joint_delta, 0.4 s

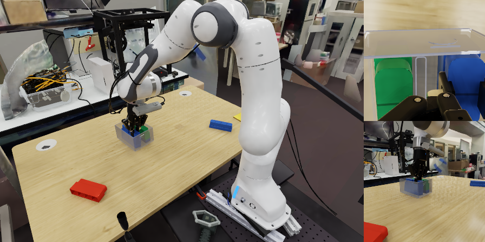R joints 22 17 2 -125 15 145 -2, 513 250 79, -2 16 -99, -23 96 16, 24. Camera -309 514 693, 70 -46 -55, -55 -84 0

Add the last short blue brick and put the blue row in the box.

R496515505512507502492477
